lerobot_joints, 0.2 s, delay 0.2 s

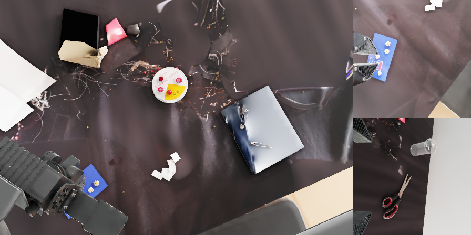R joints 26 -13 -31 -155 -4 72 43, 369 -318 216, 76 25 -59, 30 -95 -2, 108. L joints -44 65 -83 -129 -38 18 -73, 264 204 39, -1 0 -100, -64 77 0, 17. Camera 162 52 850, 20 -6 -98, -30 -95 0
{"right_j1.pos": 26.1, "right_j2.pos": -12.7, "right_j3.pos": -30.6, "right_j4.pos": -155.4, "right_j5.pos": -3.8, "right_j6.pos": 71.7, "right_j7.pos": 42.8, "right_grip.pos": 100, "left_j1.pos": -43.6, "left_j2.pos": 65.5, "left_j3.pos": -83.2, "left_j4.pos": -129.5, "left_j5.pos": -38.1, "left_j6.pos": 17.5, "left_j7.pos": -73.4, "left_grip.pos": 16}

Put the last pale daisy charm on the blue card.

{"right_j1.pos": 26.1, "right_j2.pos": -12.7, "right_j3.pos": -30.6, "right_j4.pos": -155.4, "right_j5.pos": -3.8, "right_j6.pos": 71.7, "right_j7.pos": 42.8, "right_grip.pos": 100, "left_j1.pos": -49.1, "left_j2.pos": 71.4, "left_j3.pos": -77.7, "left_j4.pos": -135.0, "left_j5.pos": -30.9, "left_j6.pos": 14.4, "left_j7.pos": -77.8, "left_grip.pos": 17}
